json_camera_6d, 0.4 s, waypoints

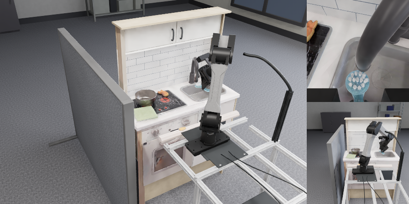R 282 -80 1526, -48 43 76, 69 -34 63, 17. Camera 801, 1 -85 -53
{"arm": {"position": [0.282, -0.080, 1.526], "rotation": [-0.533, -0.835, 0.136, 0.695, -0.341, 0.634], "gripper": 0.017}}

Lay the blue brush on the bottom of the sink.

{"arm": {"position": [0.339, -0.091, 1.604], "rotation": [-0.543, -0.832, 0.111, 0.693, -0.370, 0.619], "gripper": 0.001}}
